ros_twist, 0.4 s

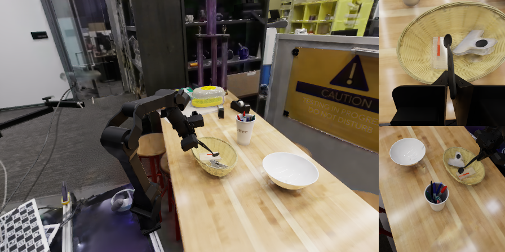R 259 121 89, 44 -14 -89, -34 -94 -2, 0. Camera -62 -481 536, 39 79 -46, 88 -47 -5

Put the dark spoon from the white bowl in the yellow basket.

twist: {linear: {x: 0.020, y: -0.003, z: -0.021}, angular: {x: 0.00, y: -0.01, z: -0.01}}
gripper: {position: 0.013}
